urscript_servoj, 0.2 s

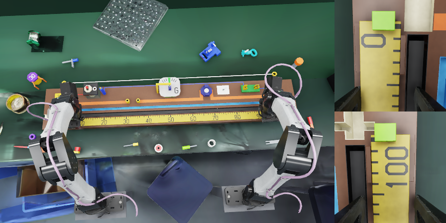R joints -13 112 71 -45 19 77, 340 -440 42, 0 -33 -94, -100 1 0, 48. L joints 11 115 76 -48 -20 -79, 353 435 42, -2 34 -94, 100 0 -2, 48. Camera 81 24 1084, 27 -1 -96, -5 -100 0
servoj([-0.2232, 1.9555, 1.2428, -0.7869, 0.3236, 1.3440]) # right
rq_move(119) # right
servoj([0.1867, 2.0107, 1.3223, -0.8357, -0.3454, -1.3710]) # left
rq_move(118) # left

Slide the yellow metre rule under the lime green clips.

servoj([-0.2236, 1.9822, 1.2899, -0.7934, 0.3383, 1.3423]) # right
rq_move(120) # right
servoj([0.1867, 1.9991, 1.3081, -0.8057, -0.3441, -1.3642]) # left
rq_move(120) # left
